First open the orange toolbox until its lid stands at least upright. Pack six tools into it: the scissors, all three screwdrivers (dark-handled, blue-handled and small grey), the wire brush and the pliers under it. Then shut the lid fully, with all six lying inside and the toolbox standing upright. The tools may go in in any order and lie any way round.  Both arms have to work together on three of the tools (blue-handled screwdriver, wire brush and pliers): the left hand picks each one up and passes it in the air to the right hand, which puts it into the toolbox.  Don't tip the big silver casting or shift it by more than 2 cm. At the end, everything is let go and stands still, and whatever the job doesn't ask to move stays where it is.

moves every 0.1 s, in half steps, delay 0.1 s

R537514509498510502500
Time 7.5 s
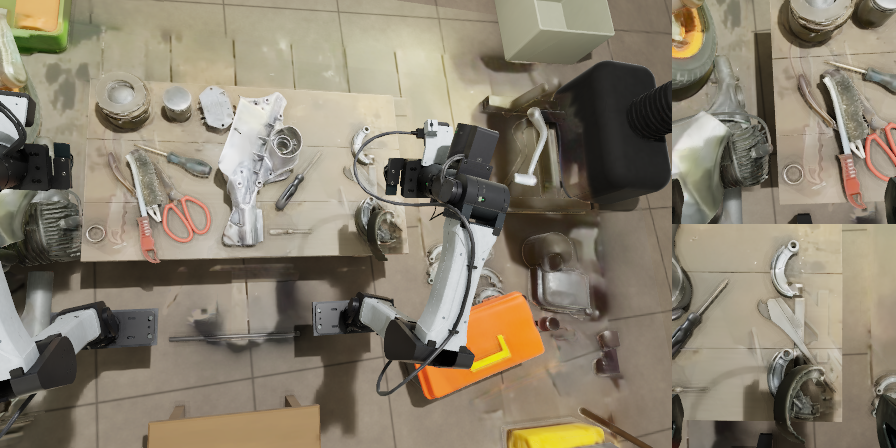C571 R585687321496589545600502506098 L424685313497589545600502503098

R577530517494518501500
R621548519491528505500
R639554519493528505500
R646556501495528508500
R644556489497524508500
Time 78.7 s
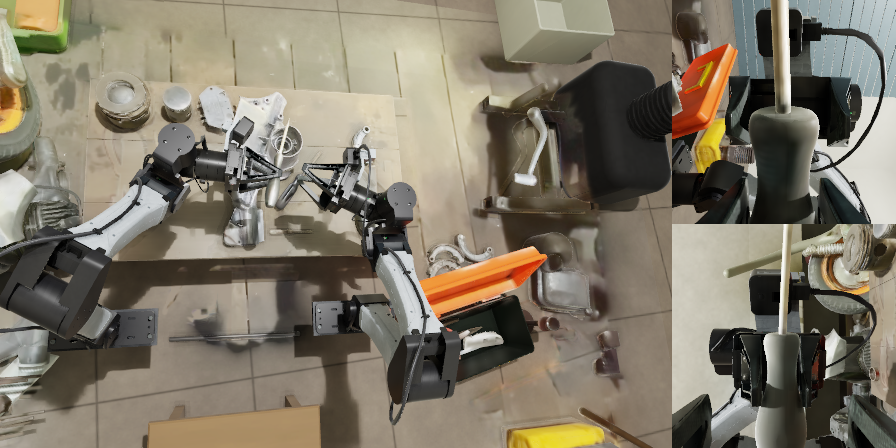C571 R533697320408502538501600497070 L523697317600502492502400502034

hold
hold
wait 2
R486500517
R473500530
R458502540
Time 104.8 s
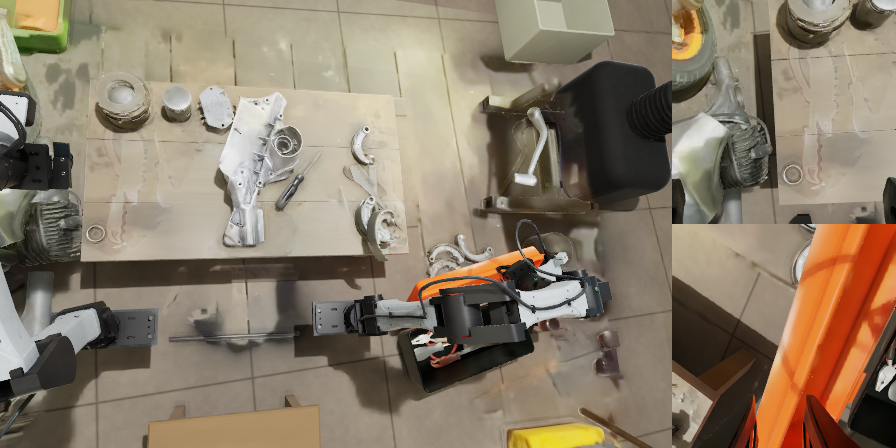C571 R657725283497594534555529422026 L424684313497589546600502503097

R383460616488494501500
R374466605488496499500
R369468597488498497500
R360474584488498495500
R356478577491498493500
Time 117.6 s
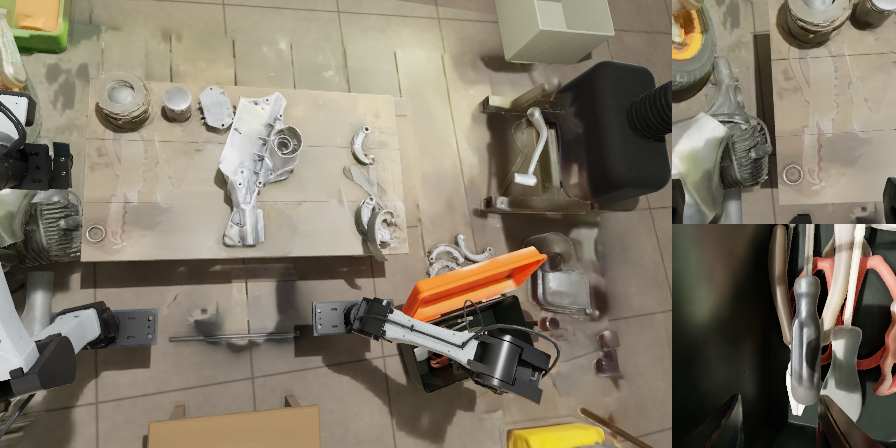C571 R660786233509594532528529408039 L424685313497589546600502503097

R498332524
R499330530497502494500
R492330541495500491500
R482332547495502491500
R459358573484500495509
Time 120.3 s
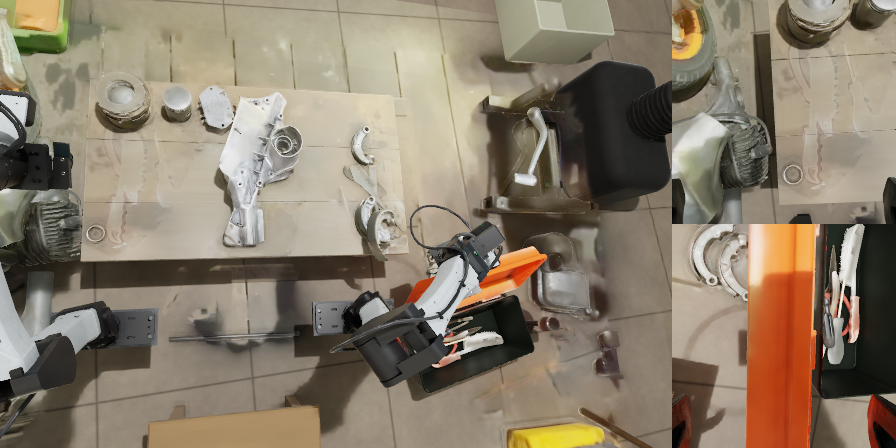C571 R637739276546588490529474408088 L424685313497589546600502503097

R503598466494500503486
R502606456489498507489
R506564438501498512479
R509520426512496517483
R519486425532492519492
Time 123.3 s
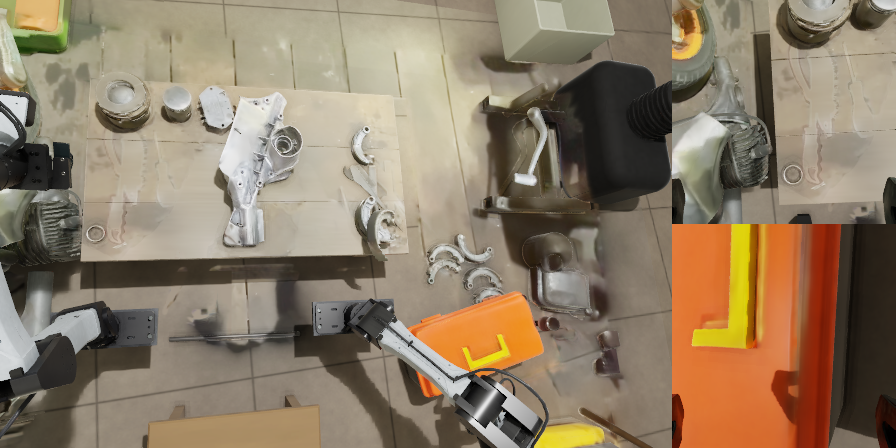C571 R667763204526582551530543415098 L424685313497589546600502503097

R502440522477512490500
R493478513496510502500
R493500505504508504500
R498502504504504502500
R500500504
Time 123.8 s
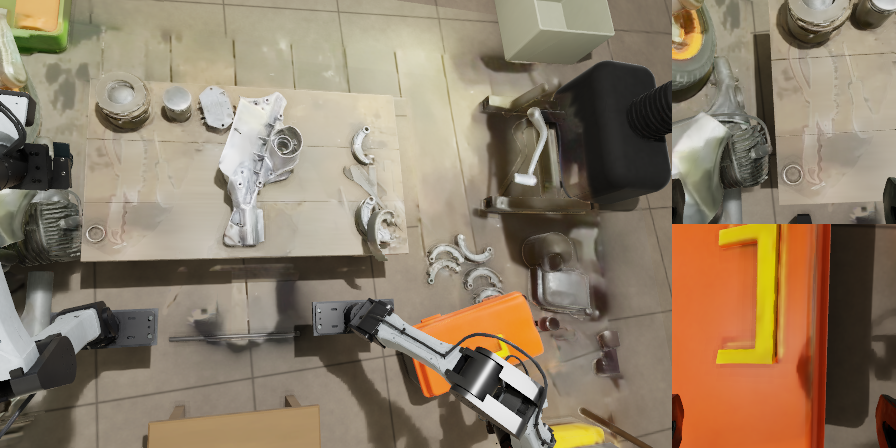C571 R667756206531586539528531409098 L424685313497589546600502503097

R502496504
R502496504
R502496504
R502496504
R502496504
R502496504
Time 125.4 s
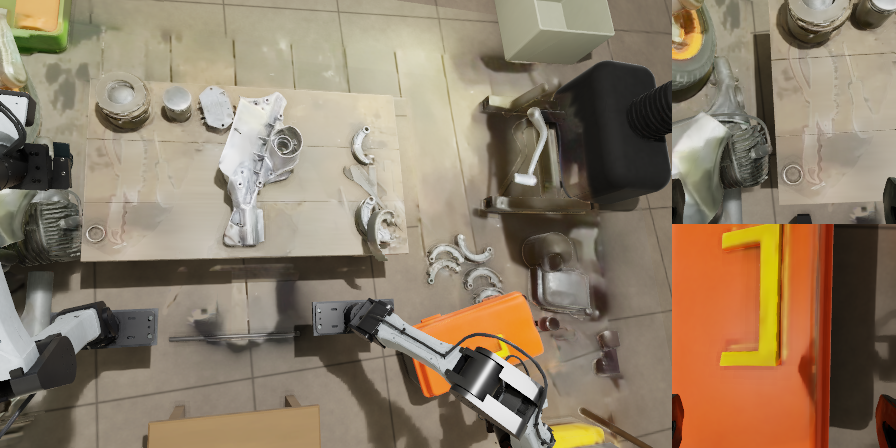C571 R668756207532586541528533410098 L424685313497589546600502503097

hold
hold
hold
hold
hold
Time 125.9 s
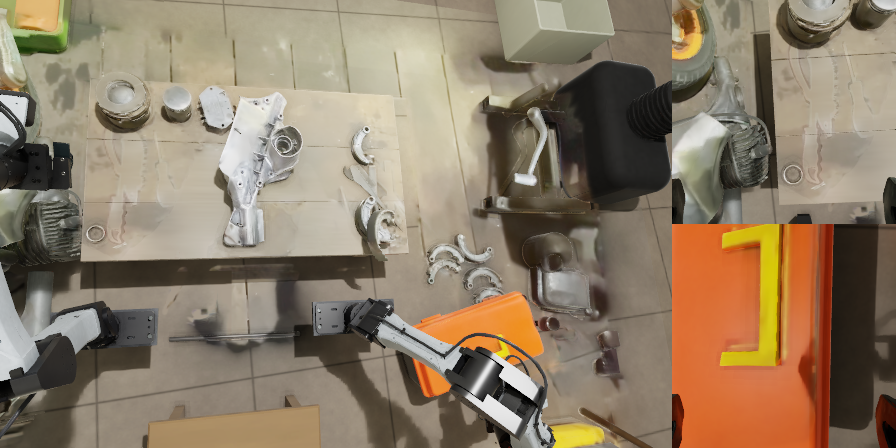C571 R668756207532586541528533410098 L424685313497589546600502503097

done
